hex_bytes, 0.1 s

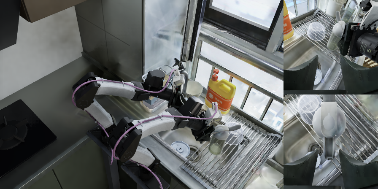R 298 975 703, 82 57 9, 11 0 -99, 50. L 209 904 805, 96 19 -21, -16 -27 -95, 50. Camera 1126, 0 71 70, 100 0 0

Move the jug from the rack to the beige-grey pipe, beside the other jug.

7C57F58758057F07F76C08008008008008008006A0
